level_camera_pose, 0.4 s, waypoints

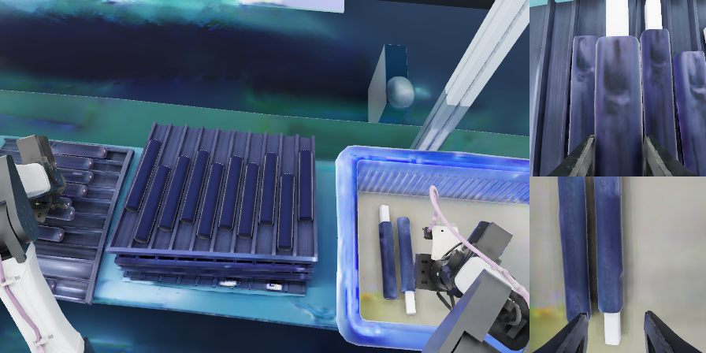R 355 899 245, 1 95 32, 100 1 -7, 37. L -528 943 403, -62 78 8, 14 1 99, 30. Camera 1051, 2 89 46, 100 -2 0
R589725311501595532600501493037 L368736351438578508514501599030

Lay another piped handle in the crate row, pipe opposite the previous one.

R564703322482595527598520492062 L393704350457576548556481580000
